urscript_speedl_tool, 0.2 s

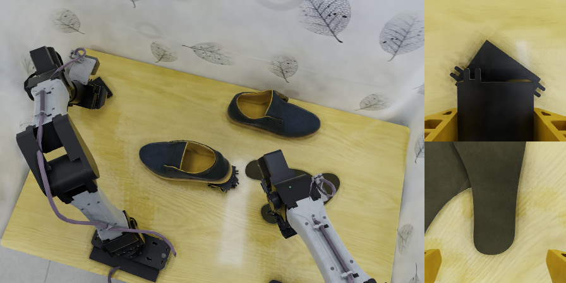R 176 970 125, 14 99 4, 39 -2 -92, 84. L -338 1003 443, 14 92 37, 96 -3 -29, 52. Camera 1051, 0 96 29, 100 0 0

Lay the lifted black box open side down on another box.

speedl(in_tool([0.000, 0.000, 0.000, 0.00, 0.00, 0.00]), a=5) # right
rq_move(27) # right
speedl(in_tool([0.004, -0.006, 0.025, 0.00, 0.00, 0.00]), a=5) # left
rq_move(221) # left
